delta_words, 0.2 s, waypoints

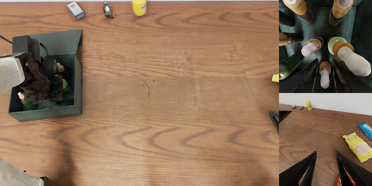R 319 558 214, -23 58 78, 96 2 27, 49. L -300 668 321, -2 98 18, 99 0 10, 36. Camera 711, -5 90 44, 100 5 0

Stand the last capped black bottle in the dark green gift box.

R right 0 open 1 L left 1 up 9 near 2 tipnear 1 close 1
